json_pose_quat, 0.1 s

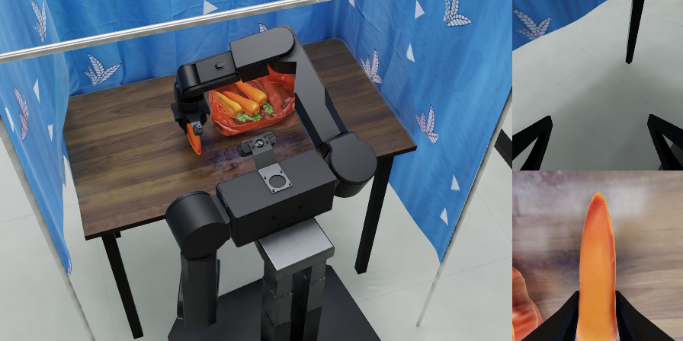R 560 43 50, 3 1 -100, 14 99 1, 35. L 494 -43 -226, 64 -55 -53, -71 -69 -13, 99. Base. Camera -721 461 1400, 59 -29 -76, -44 -90 0
{"right": {"position": [0.560, 0.043, 0.050], "rotation": [0.013, 0.072, 0.997, 0.007], "gripper": 0.035}, "left": {"position": [0.494, -0.043, -0.226], "rotation": [0.134, 0.794, -0.367, 0.466], "gripper": 0.099}, "base": [0.000, 0.000, 0.000]}

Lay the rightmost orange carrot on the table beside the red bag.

{"right": {"position": [0.560, 0.044, 0.042], "rotation": [0.011, 0.070, 0.997, 0.007], "gripper": 0.000}, "left": {"position": [0.494, -0.043, -0.225], "rotation": [0.133, 0.794, -0.367, 0.466]}}
